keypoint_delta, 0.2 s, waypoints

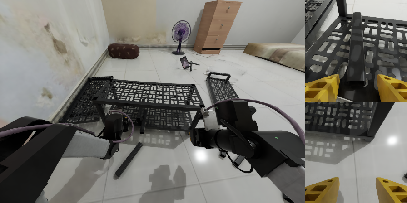R 208 372 218, -3 82 57, 100 0 5, 45. L -182 473 376, -16 42 89, 98 1 18, 46. Camera 547, 2 65 76, 100 -3 0

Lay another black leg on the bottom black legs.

R500500500496500500505500500 L498502507496500499505500501
